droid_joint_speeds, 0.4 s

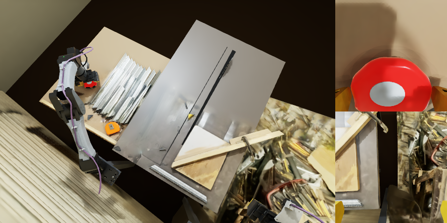R joints -12 77 97 -84 -5 -12, 273 -350 301, 44 0 -90, 3 -100 1, 93. L joints 47 150 131 -71 0 -2, 342 670 -13, -1 -1 -100, 75 -67 0, 76. Camera 225 40 1017, 21 14 -97, 55 -83 0

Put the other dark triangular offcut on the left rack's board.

[0.00, 0.00, 0.00, 0.00, 0.00, 0.00, 0.00, 0.00, 0.00, -0.01, 0.01, -0.01, 0.01, 0.00]
